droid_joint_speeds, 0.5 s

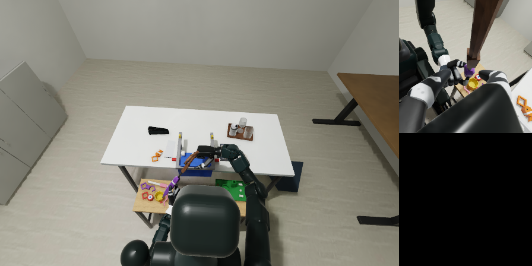R joints -70 -23 31 26 11 -17 49, 416 64 291, -57 63 -52, 61 75 24, 37, tips 9 68 189, 24 123 187, 7 87 132, -14 98 127, -34 112 121. L joints 5 3 -15 -4 -89 5 -14, 367 170 121, 54 22 81, 77 -52 -38, 29, tips 10 99 184, 1 136 195, 15 94 146, 37 102 140, 57 114 132. Camera -41 1 1134, 62 4 -78, 10 -99 2

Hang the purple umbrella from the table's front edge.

[-0.08, 0.04, -0.05, 0.18, 0.11, -0.13, 0.07, 0.65, 0.000, 0.000, 0.000, 0.000, 0.000, 0.000, 0.000, 0.000, 0.000, 0.000, 0.000, 0.000, 0.000, 0.000, 0.000, 0.00, 0.01, -0.01, 0.00, -0.01, 0.00, 0.01, 0.89, 0.000, 0.000, 0.000, 0.000, 0.000, 0.000, 0.000, 0.000, 0.000, 0.000, 0.000, 0.000, 0.000, 0.000, 0.000]
